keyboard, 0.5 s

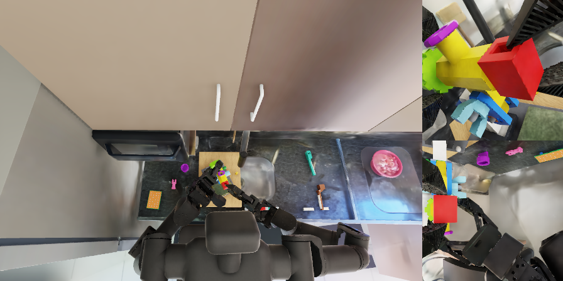R 93 1133 226, -81 2 59, 0 -100 3, 40. L 34 1137 345, 30 58 76, -64 71 -28, 66. Camera 1347, 1 92 39, 100 -1 0

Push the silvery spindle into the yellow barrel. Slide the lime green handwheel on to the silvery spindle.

R> a1 s1 x40 L> d2 s2 k1 j2 x41
